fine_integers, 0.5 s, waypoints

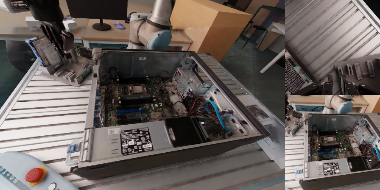R 271 -329 164, 1 0 -100, -65 -76 -1, 18. Camera 693 -158 410, -63 23 -75, 20 97 13
27072,-32852,16436,-29416,10792,-188,1821

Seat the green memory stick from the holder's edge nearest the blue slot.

19404,-30470,5965,-30294,7756,-187,1708
